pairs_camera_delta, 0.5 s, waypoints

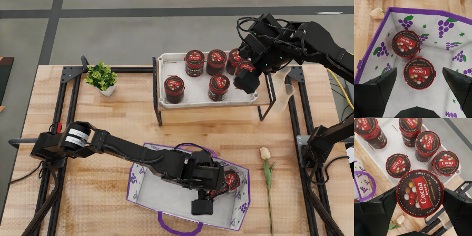R 211 -139 877, -33 14 93, 60 -73 32, 63. L 106 215 912, 51 36 78, -2 91 -41, 80. Camera 1025, -1 -41 -91

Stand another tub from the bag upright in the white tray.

R: position x=+1 y=+26 z=+60 rotation rx=+0.0 ry=-0.1 rz=+0.0 grip=-11 | L: position x=+0 y=+15 z=+31 rotation rx=+0.3 ry=-0.2 rz=-0.3 grip=-28
